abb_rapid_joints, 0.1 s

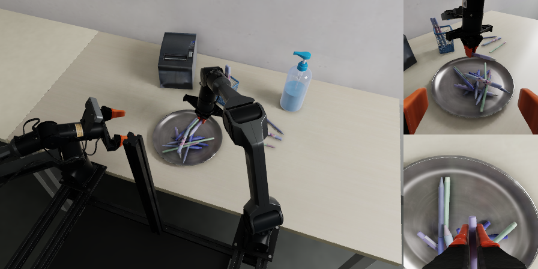R joints 29 124 -96 8 64 44, 327 -7 78, 0 12 -99, -11 -99 -12, 8. L joints -45 6 -6 0 23 0, 127 177 193, 68 -66 -31, -70 -71 -3, 98. Camera -398 -278 1019, 56 21 -80, 36 -93 0
T_ROB_R: MoveAbsJ [29.3,124.3,-95.9,8.4,64.3,43.5], vmax, fine, tool0;
T_ROB_R: g_MoveTo 8.4;
T_ROB_L: MoveAbsJ [-44.7,5.7,-5.9,-0.1,23.3,0.1], vmax, fine, tool0;
T_ROB_L: g_MoveTo 98.3;

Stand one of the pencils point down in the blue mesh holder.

T_ROB_R: MoveAbsJ [29.5,123.8,-96.4,8.2,64.8,43.8], vmax, fine, tool0;
T_ROB_R: g_MoveTo 0.0;
T_ROB_L: g_MoveTo 99.6;
